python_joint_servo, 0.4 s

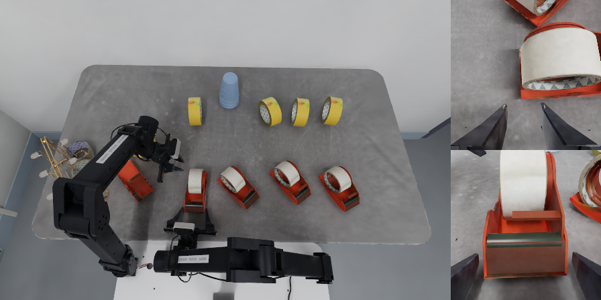R joints 88 137 89 -51 71 98, 174 99 26, 93 -7 -35, -7 -100 2, 80. L joints -10 103 74 -55 35 83, 321 150 83, -4 -58 -82, -100 7 0, 28. Camera 0 1 907, 42 -1 -91, 1 -100 1
right.servo_j([1.536, 2.384, 1.558, -0.882, 1.237, 1.709])
right.gripper.move(0.080)
left.servo_j([-0.167, 1.800, 1.286, -0.965, 0.607, 1.457])
left.gripper.move(0.028)

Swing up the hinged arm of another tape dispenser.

right.servo_j([1.547, 2.433, 1.587, -0.956, 1.309, 1.798])
right.gripper.move(0.079)
left.servo_j([-0.194, 1.763, 1.240, -0.932, 0.598, 1.416])
left.gripper.move(0.027)
